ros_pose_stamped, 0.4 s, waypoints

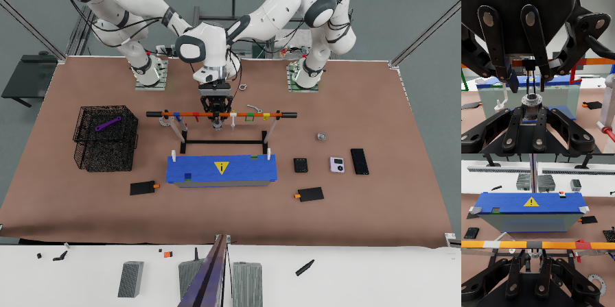R 438 -34 292, 52 1 -85, 1 -100 -1, 44. L 454 -37 236, 99 1 -16, 0 -100 -4, 29. Camera 868 27 1050, -31 0 -95, -1 100 0
right_pose: {position: {x: 0.4378, y: -0.0342, z: 0.2923}, orientation: {x: -0.963, y: -0.004, z: -0.270, w: 0.005}}
right_gripper: {position: 0.0440}
left_pose: {position: {x: 0.4545, y: -0.0374, z: 0.2356}, orientation: {x: -0.760, y: 0.013, z: -0.649, w: 0.018}}
left_gripper: {position: 0.0289}

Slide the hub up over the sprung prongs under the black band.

right_pose: {position: {x: 0.4198, y: -0.0384, z: 0.3243}, orientation: {x: -0.961, y: -0.006, z: -0.275, w: 0.004}}
right_gripper: {position: 0.0444}
left_pose: {position: {x: 0.4545, y: -0.0374, z: 0.2276}, orientation: {x: -0.759, y: 0.013, z: -0.651, w: 0.016}}
left_gripper: {position: 0.0000}
